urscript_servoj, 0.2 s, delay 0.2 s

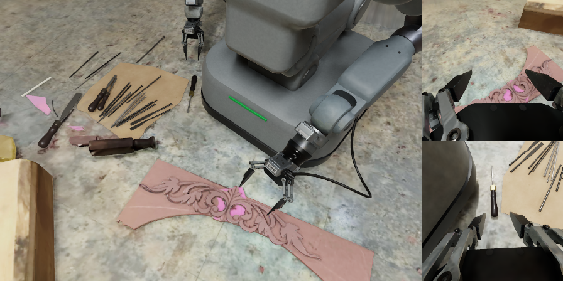R joints -148 58 45 89 8 27 -20, -107 -399 117, 41 28 -87, 56 -83 0, 50. L joints 115 -74 -31 -123 -10 16 1, 298 215 226, 79 -13 -60, -16 -99 0, 101. Camera 603 337 951, -43 -38 -82, -66 75 0
servoj([-2.5826, 1.0084, 0.7886, 1.5494, 0.1310, 0.4790, -0.3577]) # right
rq_move(128) # right
servoj([1.9998, -1.2893, -0.5337, -2.1472, -0.1811, 0.2856, 0.0091]) # left
rq_move(0) # left

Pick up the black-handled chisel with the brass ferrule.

servoj([-2.4959, 1.0229, 0.7466, 1.4790, 0.0766, 0.4609, -0.3626]) # right
